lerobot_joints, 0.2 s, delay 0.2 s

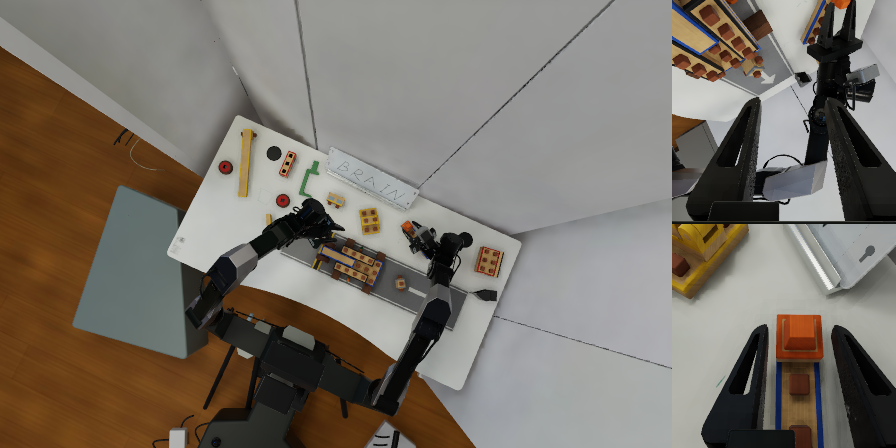R joints 1 150 -105 -2 50 -42, 564 -199 44, 41 76 -50, 88 -47 1, 45. L joints -27 124 -105 31 -28 -102, 421 30 203, 22 -68 -70, 86 -21 47, 45. Camera 330 -4 1430, 10 4 -99, 41 -91 0
{"right_j1.pos": 0.9, "right_j2.pos": 149.5, "right_j3.pos": -105.1, "right_j4.pos": -1.9, "right_j5.pos": 49.8, "right_j6.pos": -42.0, "right_grip.pos": 47, "left_j1.pos": -26.8, "left_j2.pos": 124.3, "left_j3.pos": -105.2, "left_j4.pos": 30.5, "left_j5.pos": -27.8, "left_j6.pos": -102.0, "left_grip.pos": 46}

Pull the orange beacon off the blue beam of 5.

{"right_j1.pos": 1.6, "right_j2.pos": 152.2, "right_j3.pos": -107.6, "right_j4.pos": -1.4, "right_j5.pos": 49.0, "right_j6.pos": -42.2, "right_grip.pos": 0, "left_j1.pos": -26.8, "left_j2.pos": 124.3, "left_j3.pos": -105.2, "left_j4.pos": 30.5, "left_j5.pos": -27.8, "left_j6.pos": -102.0, "left_grip.pos": 47}
